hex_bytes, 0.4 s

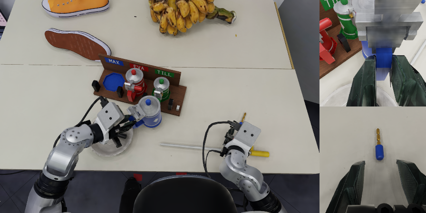R 259 639 183, 42 56 72, 86 0 -51, 40. L -78 562 198, 73 49 48, 55 -1 -83, 14. Camera 678, 0 92 39, 100 0 0

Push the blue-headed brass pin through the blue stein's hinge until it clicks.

7F98037FB800800800825800800800800800800FFF
